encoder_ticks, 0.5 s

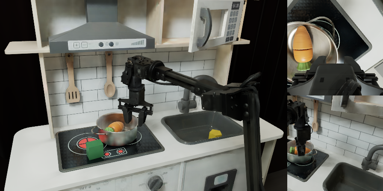R joints 17 15 -16 -2 92 63, 345 98 76, -1 -1 -100, -72 -69 1, 28. Camera -196 334 391, 83 -40 -38, -42 -91 3
2237,2216,1862,2028,3092,2760,28

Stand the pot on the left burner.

2232,2215,1893,2030,3062,2759,27
